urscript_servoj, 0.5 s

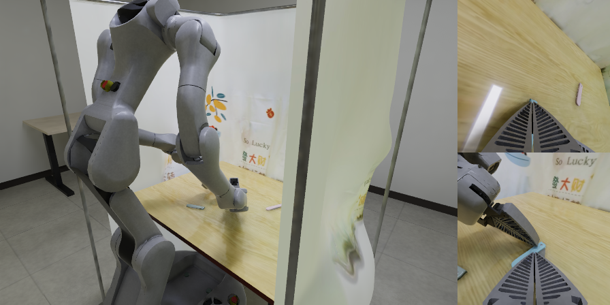R joints -82 -18 -8 -72 -5 25 27, 291 -99 26, 61 60 -52, 70 -71 0, 0. L joints 79 -5 14 -94 -33 33 5, 329 -62 23, 50 -45 -74, 12 -81 58, 0. Camera -609 -835 702, 72 60 -34, 64 -77 0
servoj([-1.4266, -0.3152, -0.1383, -1.2539, -0.0934, 0.4381, 0.4759]) # right
rq_move(255) # right
servoj([1.3762, -0.0836, 0.2444, -1.6479, -0.5693, 0.5745, 0.0939]) # left
rq_move(255) # left

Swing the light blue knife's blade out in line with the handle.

servoj([-1.4170, -0.3035, -0.1520, -1.2272, -0.1097, 0.4513, 0.4615]) # right
servoj([1.3774, -0.0827, 0.2435, -1.6471, -0.5717, 0.5852, 0.0971]) # left
